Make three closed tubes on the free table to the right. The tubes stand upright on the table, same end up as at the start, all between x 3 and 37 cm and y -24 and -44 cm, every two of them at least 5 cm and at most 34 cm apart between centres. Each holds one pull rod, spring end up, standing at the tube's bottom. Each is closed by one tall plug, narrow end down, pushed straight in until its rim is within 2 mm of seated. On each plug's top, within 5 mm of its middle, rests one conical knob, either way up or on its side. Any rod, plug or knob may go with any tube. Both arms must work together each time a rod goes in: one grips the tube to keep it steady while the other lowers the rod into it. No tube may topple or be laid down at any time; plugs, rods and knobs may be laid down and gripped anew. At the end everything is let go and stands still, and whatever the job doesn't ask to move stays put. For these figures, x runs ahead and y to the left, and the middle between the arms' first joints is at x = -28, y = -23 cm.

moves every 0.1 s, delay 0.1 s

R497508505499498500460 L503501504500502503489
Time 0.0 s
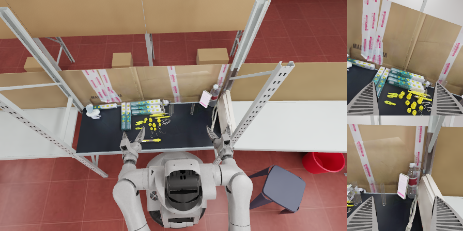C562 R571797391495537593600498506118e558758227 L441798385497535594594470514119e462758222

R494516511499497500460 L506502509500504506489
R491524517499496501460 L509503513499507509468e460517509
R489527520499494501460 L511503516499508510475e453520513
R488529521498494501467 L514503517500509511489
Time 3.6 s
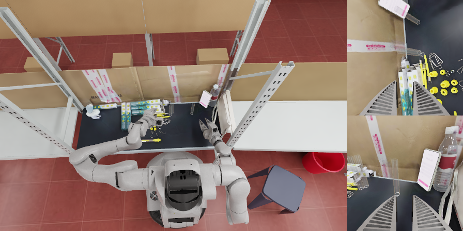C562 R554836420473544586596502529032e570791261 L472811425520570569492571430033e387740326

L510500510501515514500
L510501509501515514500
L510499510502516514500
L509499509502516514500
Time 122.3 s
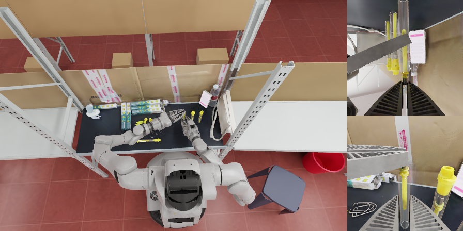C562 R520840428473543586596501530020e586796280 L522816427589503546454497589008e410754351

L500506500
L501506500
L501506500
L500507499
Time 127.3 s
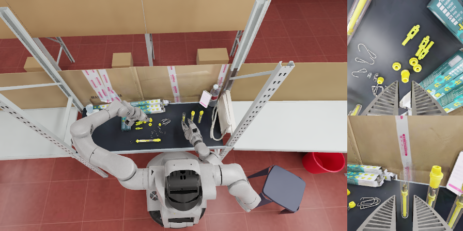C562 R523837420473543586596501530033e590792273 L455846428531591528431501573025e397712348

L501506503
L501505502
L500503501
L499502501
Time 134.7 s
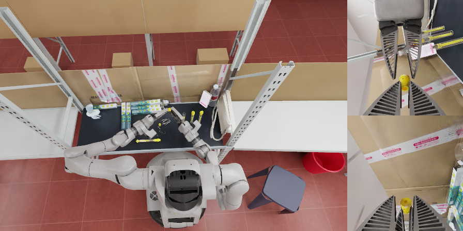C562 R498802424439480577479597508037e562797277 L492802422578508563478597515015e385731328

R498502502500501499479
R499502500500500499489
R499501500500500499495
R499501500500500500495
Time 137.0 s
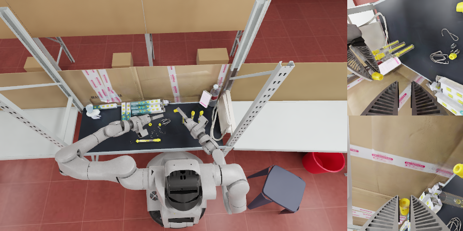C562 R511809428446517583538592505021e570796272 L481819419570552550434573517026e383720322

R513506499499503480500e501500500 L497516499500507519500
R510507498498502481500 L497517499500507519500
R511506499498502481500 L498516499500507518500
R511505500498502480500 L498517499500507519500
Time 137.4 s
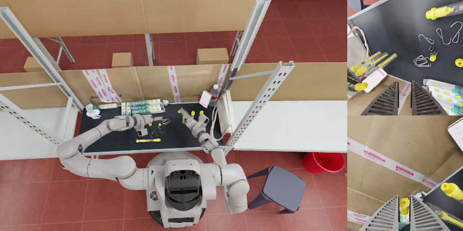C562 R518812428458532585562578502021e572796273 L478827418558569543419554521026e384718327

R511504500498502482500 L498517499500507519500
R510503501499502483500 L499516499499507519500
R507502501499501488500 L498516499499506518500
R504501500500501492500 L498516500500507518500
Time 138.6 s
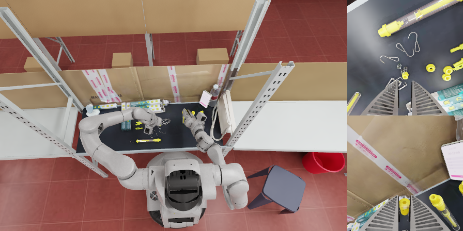C562 R523814429472543586582557498021e573797277 L474847418514594532407501536026e403717356

L501507500
L501506501
L501506502
L502506502
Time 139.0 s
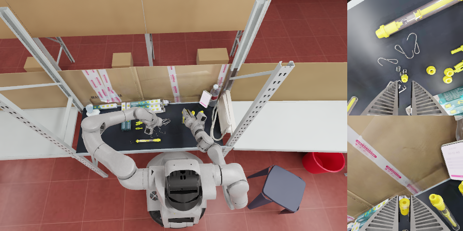C562 R523814429472543586582557498021e573797277 L474849418512594531407500537026e405718357

L502504502
L501502501
hold
hold
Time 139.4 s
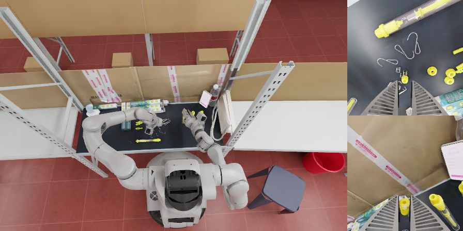C562 R523814429472543586582557498021e573797277 L474851419512594531407500537026e406719358

hold
R501502500
R502504500
R503506500499500501500
R504506500
R504506499
R503506499
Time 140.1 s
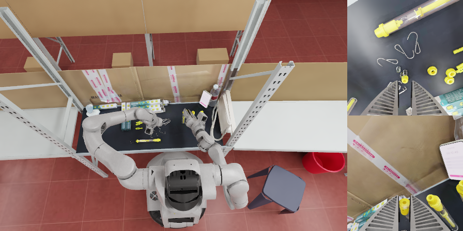C562 R524815429472544585582557498021e574797278 L474851419512594531407500537026e406719358

R503505499
R502504499501499498500
R502504500501498496500
R501503500503496489500
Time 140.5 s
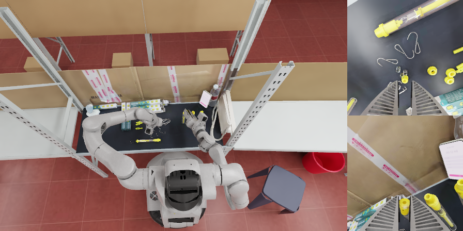C562 R525817429471544585583556499021e576797277 L474851419512594531407500537026e406719358

R497501500505493484500
R493500499505491482500
R493499500505490481500
R494499500505490481500
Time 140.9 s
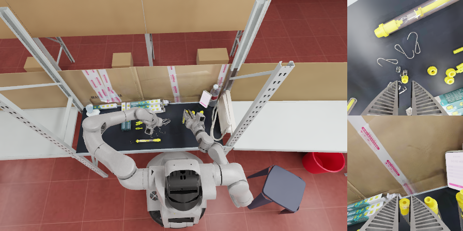C562 R524818429472544585592538510021e582797280 L474851419512594531407500537026e406719358

R494500500505491482500
R496500499503494489500
R496500499503495489500
R495500499505493486500
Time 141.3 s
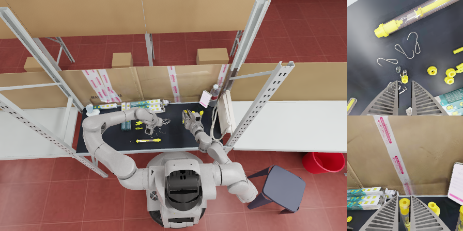C562 R522818428472545585596518522021e589796285 L474851419512594531407500537026e406719358

R495501500504494488500
R497502500502496492500e505499505
R497504500501498496500
R497505499
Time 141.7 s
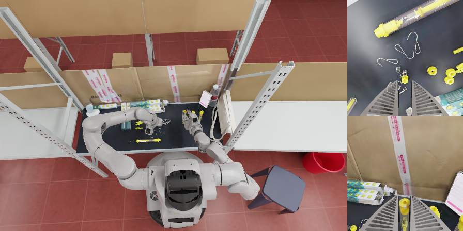C562 R521818428473544585596504528021e592795288 L474851419512594531407500537026e406719358

R497506499
R498504500
R498505500
R498505499
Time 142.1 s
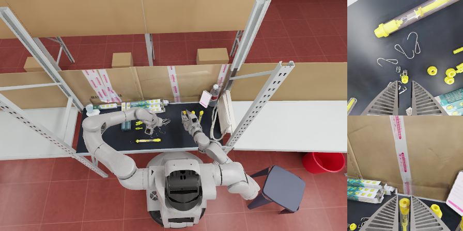C562 R521820428473545585596503529021e592795288 L474851419512594531407500537026e406719358

R498506499
R498504499
R498503498
R498501498
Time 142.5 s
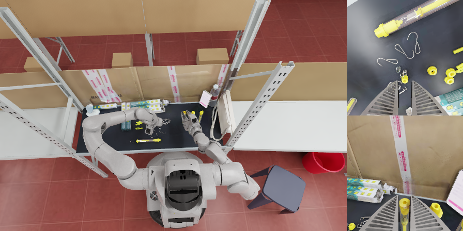C562 R521821429473544585596503529021e592795287 L474851419512594531407500537026e406719358

R498501498
R498501499
R498501499
hold
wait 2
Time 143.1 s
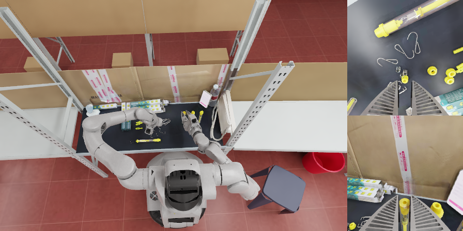C562 R520822428473544585596503529021e592795287 L474851419512594531407500537026e406719358

hold
R500500500500500500514 L502507503
R500500500500500500514 L503514506
R500500500500500500510 L504516505
L503515504
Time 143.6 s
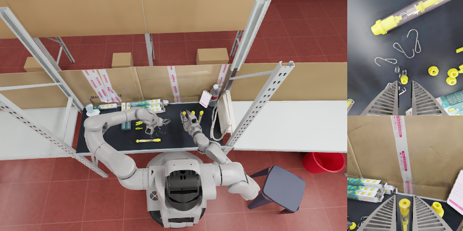C562 R520822428473544585596503529032e592795287 L474854421512594531407500537026e407720359

L503512503
L502509501
L502504500
hold
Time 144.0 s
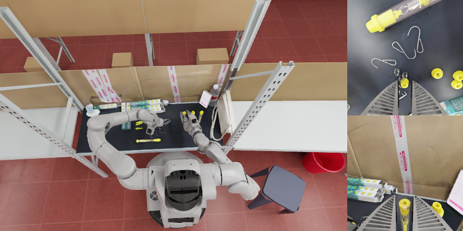C562 R520822428473544585596503529033e592795287 L475858422512594531407500537026e410723361

L501500500500501500483
L500500500500501500483
L500500500500500500491
hold
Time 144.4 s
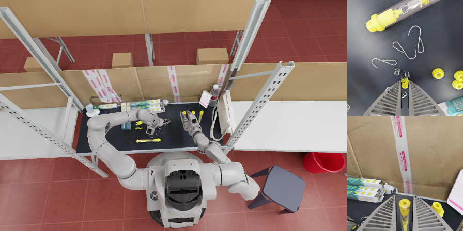C562 R520822428473544585596503529033e592795287 L475858422512594531407500537013e410723361

hold
hold
R503496491 L500490500500500500506
R505491482 L500480500
R508488476 L508470502501503500500
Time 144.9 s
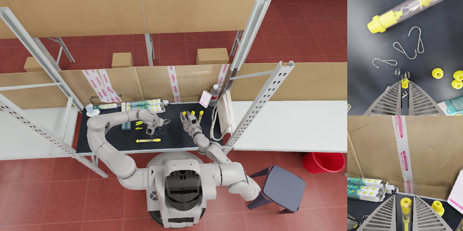C562 R520820426472544585596503529033e593794285 L476856421512594531407500537013e410722361

R508490473 L516467503501505500500
R507492473 L519468503500506500500
R505496479 L523471503500507500500
R504498485 L527473504501508500500e510492506
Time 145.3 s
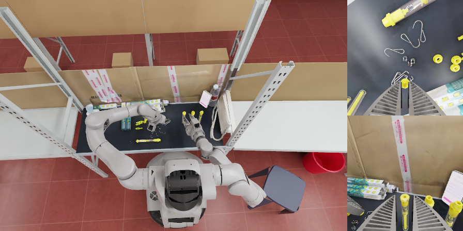C562 R523815417473543586596503529033e597791278 L481845422514594530410500543013e410716361

R504498489 L530474504501509500500e512493507
R503498493 L518486499500506500500
R502500496 L519485500499507500500
L525479502499509500500
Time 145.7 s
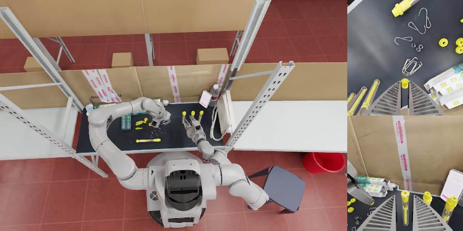C562 R524814414473544586596503529033e599789274 L490837424517594529414500551013e414712363

L531473504500511500500
L521482502501507500500
L520483502501509500500
L525480502500513500500
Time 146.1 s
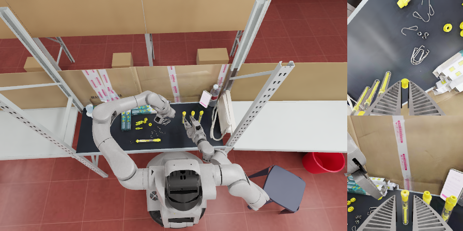C562 R525815413473544585596503529033e599789274 L500829425521594527421500561013e420708366

L528476503500514500500
L528478502500514500500
L526481502500515500500
L523484501500513501500
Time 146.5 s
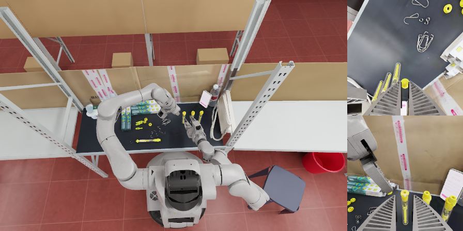C562 R525814413473544585596503529033e599789274 L510821426526594522434500575013e427703368

L513491500500507501500
L512492500501507500500
L512493501501508500500
L513492500500507500500
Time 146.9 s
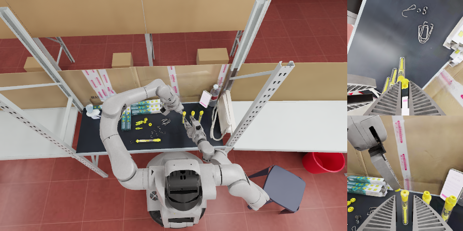C562 R525814413473544585596503529033e599789274 L516817427528594519444500583013e432701370

L510493500500506500500
L508494500500505500500
L505496500500503500500
L503500500e507492499
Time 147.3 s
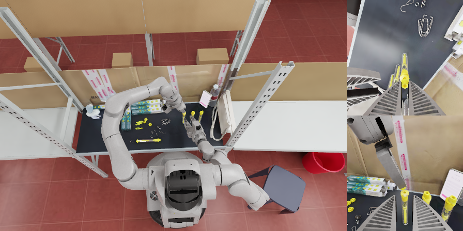C562 R525814413473544585596503529033e599789274 L520815427529594517451500587013e436699370

L501504501500502500500e506493499
L505501502
L504502502
L503504501
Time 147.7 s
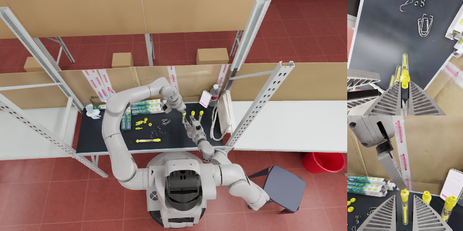C562 R525814413473544585596503529033e599789274 L520817426529594516452500588013e437697370

L502503501
L501502501
hold
hold
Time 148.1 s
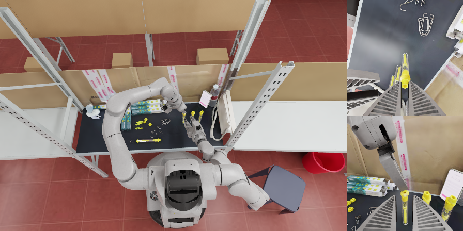C562 R525814413473544585596503529033e599789274 L521818427529594516452500588013e438698370

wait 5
L501502500
L501505500
L501506500
L500505500
L500503500500501500514
L500501500500501500513
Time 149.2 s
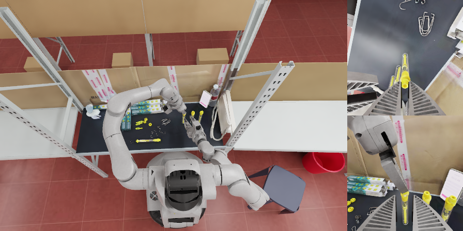C562 R525814413473544585596503529033e599789274 L521820427530594516453500588015e438699371

L501500500500500500508
hold
hold
hold
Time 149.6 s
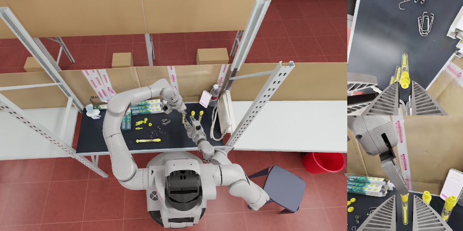C562 R525814413473544585596503529033e599789274 L521820427530594516453500588024e438699371

L498492499
L495485498
L485475495
L477470491
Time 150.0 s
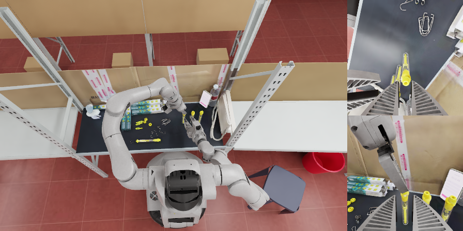C562 R525814413473544585596503529033e599789274 L520816426530594516453500588024e436697370

L471469491
L470471491
L477479493
L485486495e489484490
